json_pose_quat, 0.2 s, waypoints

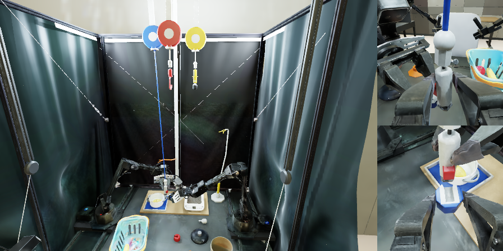R 76 29 185, 42 80 -43, 87 -48 -4, 36. L 96 61 237, -97 -26 -2, -26 96 4, 21. Camera -999 -168 1026, 96 6 -28, 6 -100 1
{"right": {"position": [0.076, 0.029, 0.185], "rotation": [0.286, -0.734, -0.420, -0.450], "gripper": 0.036}, "left": {"position": [0.096, 0.061, 0.237], "rotation": [0.697, 0.108, -0.705, 0.078], "gripper": 0.021}}

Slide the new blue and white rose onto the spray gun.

{"right": {"position": [0.079, 0.032, 0.186], "rotation": [0.287, -0.735, -0.419, -0.450], "gripper": 0.000}, "left": {"rotation": [0.697, 0.107, -0.705, 0.078], "gripper": 0.000}}
